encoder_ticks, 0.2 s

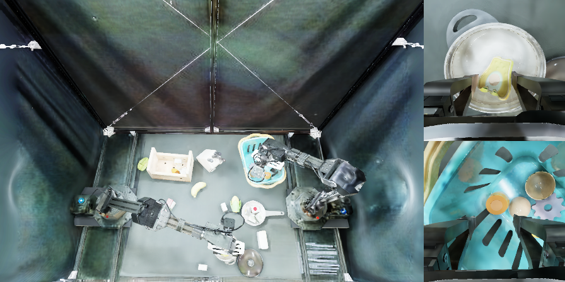R joints -43 -2 31 2 76 -97, 170 -279 105, -19 -18 -96, 56 79 -26, 44. L joints -18 49 -38 -2 77 -101, -192 -64 37, -4 -3 -100, -13 -99 3, 46. Camera -230 7 1225, 44 -1 -90, 1 -100 1
1559,2024,2396,2071,2914,947,44,1844,2603,1619,2025,2920,896,46

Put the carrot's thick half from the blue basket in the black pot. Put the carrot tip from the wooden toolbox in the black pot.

1551,2034,2411,2075,2897,938,45,1844,2603,1619,2025,2920,896,3
